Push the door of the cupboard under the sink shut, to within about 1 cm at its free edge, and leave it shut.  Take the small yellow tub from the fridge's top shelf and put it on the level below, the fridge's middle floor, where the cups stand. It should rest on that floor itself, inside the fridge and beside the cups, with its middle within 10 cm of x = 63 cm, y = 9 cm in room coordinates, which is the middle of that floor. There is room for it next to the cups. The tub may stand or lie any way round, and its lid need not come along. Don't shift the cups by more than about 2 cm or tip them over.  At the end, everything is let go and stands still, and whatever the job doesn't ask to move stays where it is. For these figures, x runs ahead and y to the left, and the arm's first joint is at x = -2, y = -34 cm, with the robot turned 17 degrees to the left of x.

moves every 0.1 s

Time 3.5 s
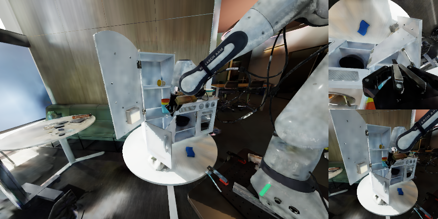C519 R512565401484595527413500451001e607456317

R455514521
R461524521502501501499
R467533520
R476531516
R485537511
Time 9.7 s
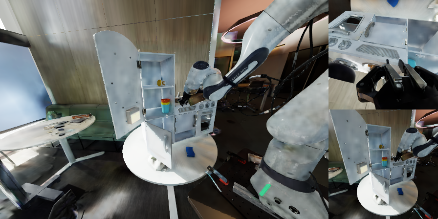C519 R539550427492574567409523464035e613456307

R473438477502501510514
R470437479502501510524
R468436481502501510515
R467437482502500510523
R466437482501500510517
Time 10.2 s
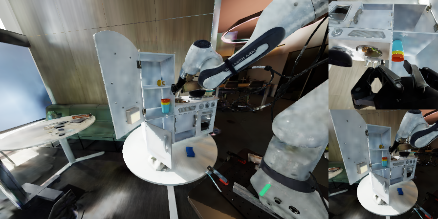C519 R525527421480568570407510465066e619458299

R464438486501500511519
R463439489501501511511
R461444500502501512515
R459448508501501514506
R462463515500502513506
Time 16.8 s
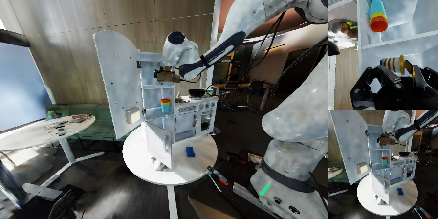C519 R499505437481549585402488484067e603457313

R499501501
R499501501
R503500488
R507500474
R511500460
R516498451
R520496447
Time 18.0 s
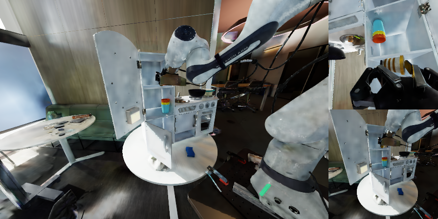C519 R501511415478551583403490480067e609459296

R492543480499496500490
R488544487500495500490
R489533494501497500490
R487535499501497500490
R484537501500496500490
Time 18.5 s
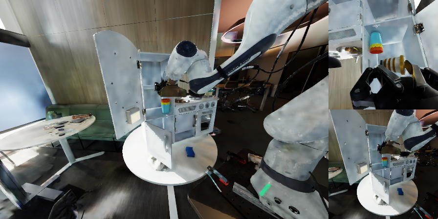C519 R499526409474553580404491475067e606459297

R480542502500495500490
R483534502499496500490
R481535507499496501490
R478533512500496501490
R474536516500496502490
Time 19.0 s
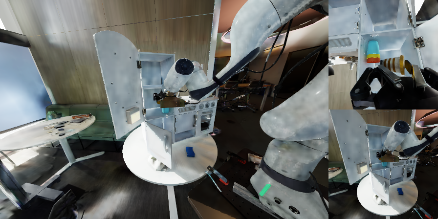C519 R495541410471555578405494469067e601458305

R476527515499497502490
R475525523499498503490
R473523529500499503490
R471525534501499504490
R473520529500500504490
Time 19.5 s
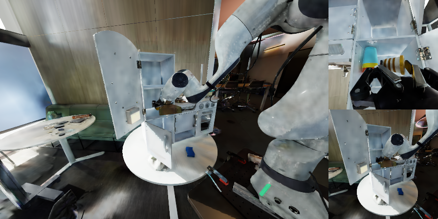C519 R491553416470556577406495467067e598458324

R473520532500500505490
R472520535500500505490
R472521539501500505490
R474516533501501505490
R474516531501501505490
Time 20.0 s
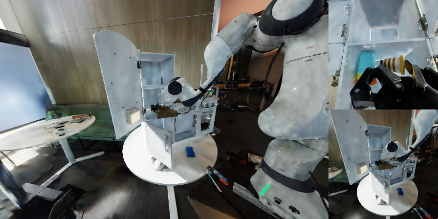C519 R487563426470557576406495466067e597463345

R475515528501501505490
R477512526502501505490
R479510524502501505490
R481506522503501505490
R483503519503501505490
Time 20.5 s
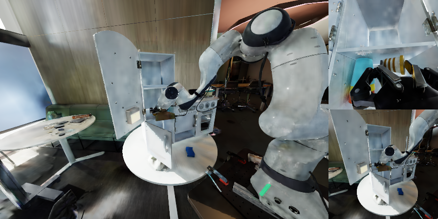C519 R484571433469558575406494466066e596469357

R484501517503501505490
R485499515503501505490
R486498515504502504490
R487498514504502504490
R488499514504502504490
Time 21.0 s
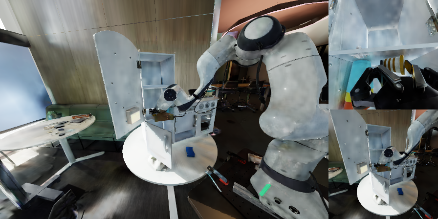C519 R482573435469558575406494466066e595472361

R489500512503501504490
R490500511503501504490
R492500509502502504490
R492500508502502504490
R493500507502502504490
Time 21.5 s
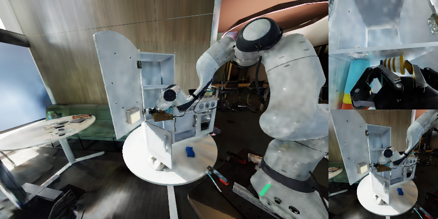C519 R481573436468557576406493466066e595473362

R493500507502502504490
R494500506502501503490
R495500505
R497500503
hold
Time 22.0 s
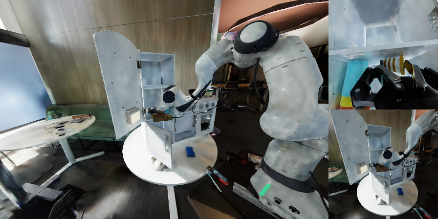C519 R479573438467555577406491467066e594474363

hold
hold
hold
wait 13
R501500499500500500521
R501500499500500500521
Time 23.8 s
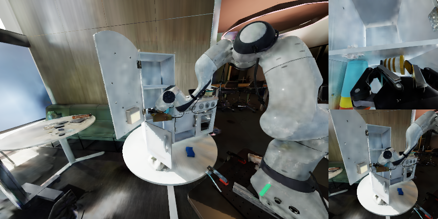C519 R479573439467554577406491467066e594474364

R501500499500500500521
R501498499500500500514
R499496501500500500505
R499495502
R499495502
R499495502
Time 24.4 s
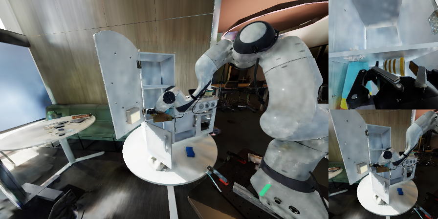C519 R480574438468555577406492466087e594474364

R499495502
R499496501
R500498501
hold
R504495489
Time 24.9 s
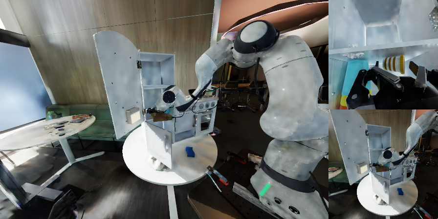C519 R479572438467554577406492466087e594474363

R508490479
R514483468
R520478459
R525477457
R528477459
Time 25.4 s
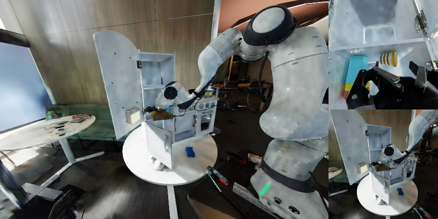C519 R480566428466556576407491465087e595468353

R528480464
R527484469
R524488474501503500500
R521491479
R518494482
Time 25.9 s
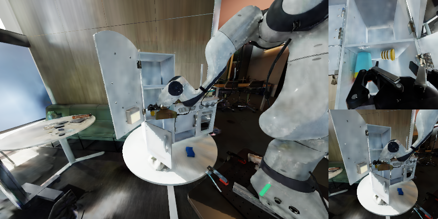C519 R485560418467555577407492465087e597461338

R516496485
R514497487
R512498488
R511498489
R511498489
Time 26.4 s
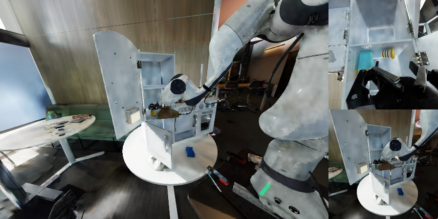C519 R488558415467555577406492466087e597459331

R510499490
R509501493
R508502495
R507504496
R506505497
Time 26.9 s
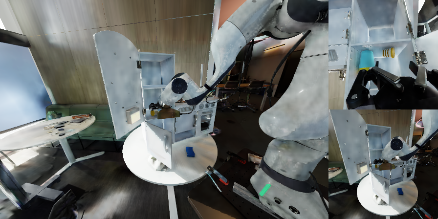C519 R489557413467554577406492466087e598459328

R505505497
R504504497
R502502498
hold
hold
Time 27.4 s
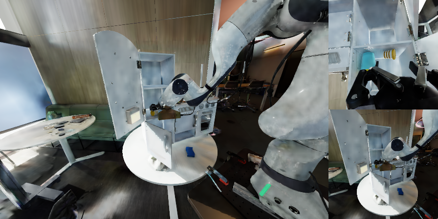C519 R490558413468555577406491467087e598458327

hold
hold
hold
hold
hold
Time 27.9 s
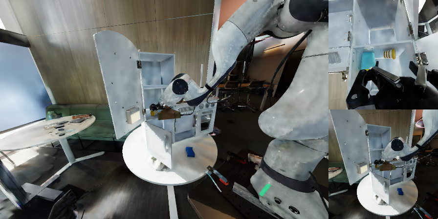C519 R490558413468555577406491467087e598458327

hold
hold
hold
hold
hold
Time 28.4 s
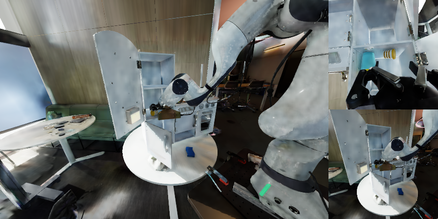C519 R490558413468555577406491467087e598458327

hold
hold
hold
hold
hold
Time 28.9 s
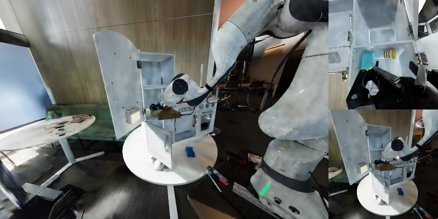C519 R490558413468555577406491467087e598458327

done
